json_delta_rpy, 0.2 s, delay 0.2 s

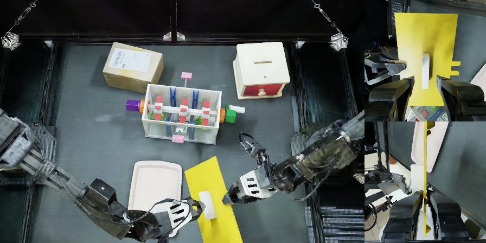R -167 -141 191, -18 68 -71, 19 -68 -70, 4. L -189 -62 197, 20 -68 -70, -19 68 -71, 35. Camera -308 -24 1066, 37 0 -93, 0 -100 0

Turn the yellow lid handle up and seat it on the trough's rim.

{"right": {"grip": 0.00}, "left": {"position": {"x": 6.3, "y": -10.3, "z": -12.7}, "rotation": {"roll": -0.4, "pitch": -0.4, "yaw": -0.9}}}
